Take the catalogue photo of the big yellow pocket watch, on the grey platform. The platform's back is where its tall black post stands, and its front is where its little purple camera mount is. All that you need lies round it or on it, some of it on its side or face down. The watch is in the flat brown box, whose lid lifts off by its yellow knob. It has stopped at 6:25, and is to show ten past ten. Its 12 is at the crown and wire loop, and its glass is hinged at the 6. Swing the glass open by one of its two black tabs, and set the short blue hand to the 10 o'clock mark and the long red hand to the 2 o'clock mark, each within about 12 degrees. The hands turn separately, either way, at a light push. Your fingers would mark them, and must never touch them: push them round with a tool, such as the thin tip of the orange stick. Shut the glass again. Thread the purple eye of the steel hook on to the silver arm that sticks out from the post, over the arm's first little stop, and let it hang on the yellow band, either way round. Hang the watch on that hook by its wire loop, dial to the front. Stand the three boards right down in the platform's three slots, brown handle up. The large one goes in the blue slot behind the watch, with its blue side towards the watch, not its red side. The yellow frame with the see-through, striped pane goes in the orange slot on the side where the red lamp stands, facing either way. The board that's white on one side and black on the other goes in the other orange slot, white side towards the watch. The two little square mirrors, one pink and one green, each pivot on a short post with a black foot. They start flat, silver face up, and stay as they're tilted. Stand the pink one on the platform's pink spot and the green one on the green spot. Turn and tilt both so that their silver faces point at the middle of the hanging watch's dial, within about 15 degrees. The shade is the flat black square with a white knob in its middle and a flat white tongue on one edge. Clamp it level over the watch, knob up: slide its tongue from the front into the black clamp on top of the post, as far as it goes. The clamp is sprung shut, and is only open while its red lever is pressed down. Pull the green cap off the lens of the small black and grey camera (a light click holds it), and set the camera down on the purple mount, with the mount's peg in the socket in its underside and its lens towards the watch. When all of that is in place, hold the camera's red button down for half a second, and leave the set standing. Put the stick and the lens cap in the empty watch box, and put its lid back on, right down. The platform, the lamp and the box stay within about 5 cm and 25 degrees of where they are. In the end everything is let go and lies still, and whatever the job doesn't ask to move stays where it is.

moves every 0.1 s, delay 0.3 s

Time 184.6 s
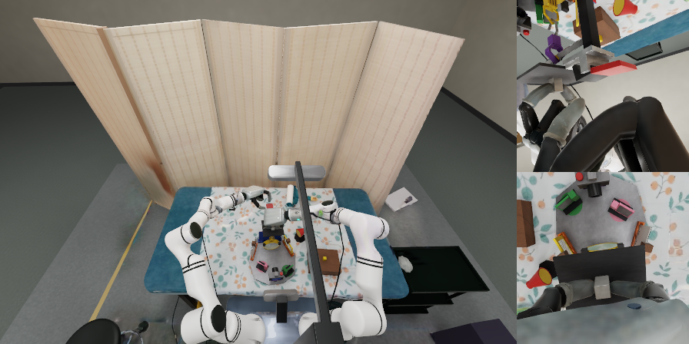C546 R513736379499600500400499503016e585650331 L507724406577548458554485583040e437661332

L500497502
L499497502
L500498501
hold
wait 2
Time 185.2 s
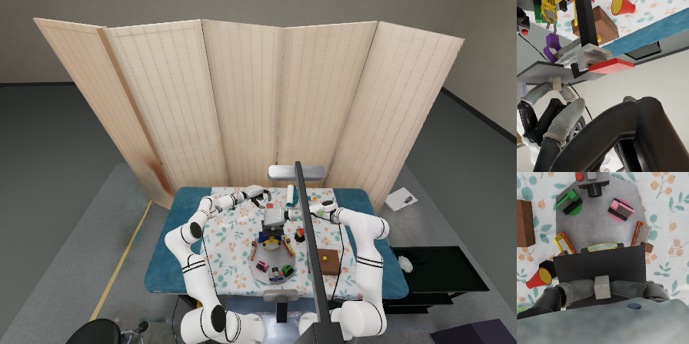C546 R513736379499600500400499503016e585650331 L506723407577548459554484583040e437661332

hold
R500500500500500500526
R500500500500500500526
R500500500500500500516
R500501499500500500505
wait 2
